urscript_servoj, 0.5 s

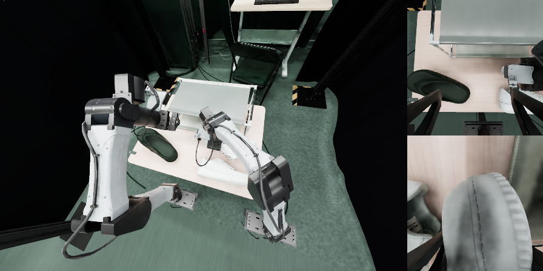R joints 46 122 108 -68 0 -46, 310 90 100, 9 9 -99, 100 3 9, 66. L joints 14 77 99 -84 6 11, 274 276 316, 49 0 -87, 2 -100 1, 97. Camera 59 3 717, 40 23 -89, 27 -95 -13
servoj([0.8026, 2.1357, 1.8877, -1.1919, 0.0021, -0.8046]) # right
rq_move(84) # right
servoj([0.2358, 1.3389, 1.7344, -1.4653, 0.1106, 0.1840]) # left
rq_move(2) # left

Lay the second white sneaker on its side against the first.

servoj([0.8377, 2.0596, 1.6436, -0.9654, 0.0243, -0.7471]) # right
rq_move(188) # right
rq_move(0) # left
